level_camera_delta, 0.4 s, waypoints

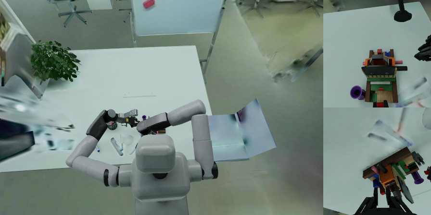R -67 1187 511, 12 93 34, -84 -9 54, 15. L -176 1226 601, 65 74 17, 11 13 -99, 14. Camera 1345, 0 86 52, 100 0 0

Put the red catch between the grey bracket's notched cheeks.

R500500500500499499501 L506525502501508500486
